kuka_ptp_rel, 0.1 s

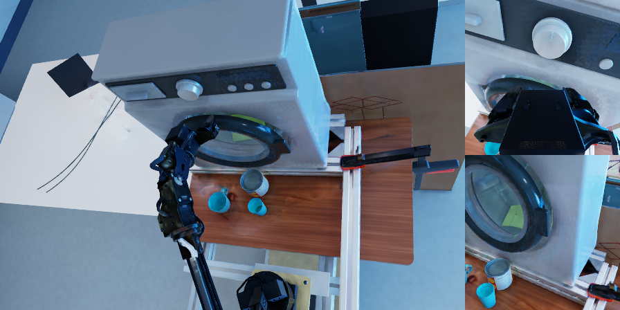R joints 28 -33 20 -21 45 14, 270 92 390, 85 16 -49, 26 -95 15, 50. Camera 3 -250 918, 34 42 -84, 17 -91 -38

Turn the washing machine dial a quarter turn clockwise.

PTP_REL {A1 1.93, A2 -0.70, A3 1.19, A4 -6.45, A5 -2.03, A6 5.26}
GRIP(50.8)
